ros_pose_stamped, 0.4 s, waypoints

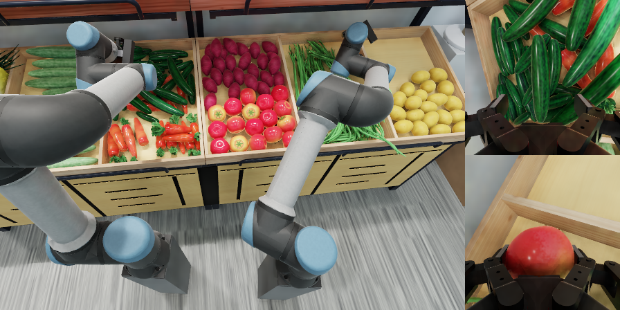R 942 -535 749, 65 -31 -70, -72 -54 -43, 71. L 629 403 849, 57 -4 -82, -81 7 -58, 85. Camera -171 -18 1539, 53 1 -85, 5 -100 2
right_pose: {position: {x: 0.9419, y: -0.5348, z: 0.7494}, orientation: {x: -0.786, y: 0.480, z: -0.388, w: 0.039}}
right_gripper: {position: 0.0715}
left_pose: {position: {x: 0.6290, y: 0.4030, z: 0.8486}, orientation: {x: -0.646, y: 0.701, z: -0.219, w: 0.208}}
left_gripper: {position: 0.0848}

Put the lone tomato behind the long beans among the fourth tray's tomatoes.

right_pose: {position: {x: 0.9313, y: -0.5408, z: 0.7813}, orientation: {x: -0.726, y: 0.482, z: -0.477, w: 0.119}}
right_gripper: {position: 0.0530}
left_pose: {position: {x: 0.6290, y: 0.4030, z: 0.8486}, orientation: {x: -0.646, y: 0.701, z: -0.219, w: 0.207}}
